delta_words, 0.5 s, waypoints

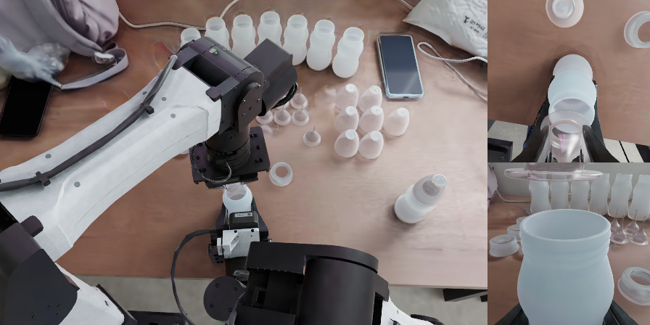R -35 655 220, -7 8 99, 100 -2 7, 45. L -42 563 233, -2 100 -2, 98 3 18, 22. Camera 704, -4 91 42, 100 4 0

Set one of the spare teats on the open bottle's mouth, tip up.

R left 1 near 2 tipaway 0 close 8 L right 1 down 2 near 1 ccw 1 close 4
